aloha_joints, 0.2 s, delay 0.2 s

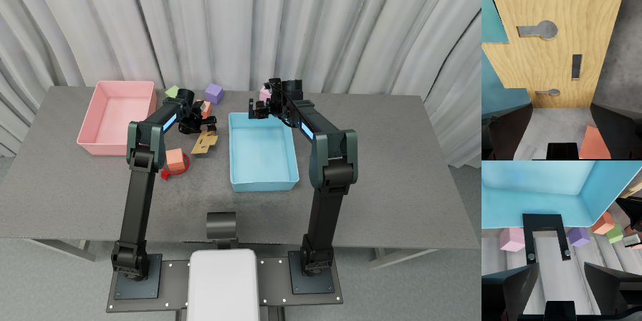R joints 5 115 83 -13 -18 -1, 529 -147 218, 63 37 -69, -30 93 22, 57. L joints -11 154 123 -39 23 -7, 548 77 59, 22 -45 -87, 21 89 -41, 71. Camera -120 -28 993, 49 -3 -87, -3 -100 1
[-0.189, 2.689, 2.151, -0.684, 0.400, -0.116, 0.83, 0.096, 2.001, 1.455, -0.232, -0.310, -0.011, 0.66]

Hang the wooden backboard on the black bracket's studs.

[-0.120, 2.674, 2.194, -0.846, 0.864, -0.335, 0.36, 0.153, 1.950, 1.142, 0.227, -0.848, -0.025, 0.79]
